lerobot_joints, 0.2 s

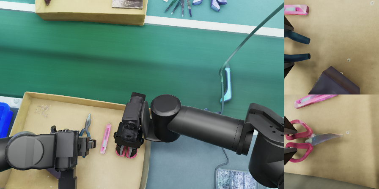R joints -56 -12 94 -80 -164 17 -74, 246 76 38, -41 12 -91, -11 -99 -8, 24. L joints -28 67 -73 -124 -69 -15 -63, 259 226 31, 24 2 -97, -8 100 0, 53. Camera 155 11 860, 34 4 -94, 11 -99 0
{"right_j1.pos": -55.7, "right_j2.pos": -12.1, "right_j3.pos": 93.7, "right_j4.pos": -79.7, "right_j5.pos": -164.3, "right_j6.pos": 17.3, "right_j7.pos": -73.5, "right_grip.pos": 23, "left_j1.pos": -28.0, "left_j2.pos": 67.4, "left_j3.pos": -73.2, "left_j4.pos": -123.6, "left_j5.pos": -69.4, "left_j6.pos": -15.3, "left_j7.pos": -62.7, "left_grip.pos": 50}

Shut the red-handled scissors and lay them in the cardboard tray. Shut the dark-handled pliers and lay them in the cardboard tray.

{"right_j1.pos": -53.9, "right_j2.pos": -11.2, "right_j3.pos": 93.0, "right_j4.pos": -77.0, "right_j5.pos": -163.1, "right_j6.pos": 18.7, "right_j7.pos": -73.1, "right_grip.pos": 35, "left_j1.pos": -27.5, "left_j2.pos": 66.4, "left_j3.pos": -73.8, "left_j4.pos": -121.8, "left_j5.pos": -70.7, "left_j6.pos": -15.0, "left_j7.pos": -61.7, "left_grip.pos": 65}
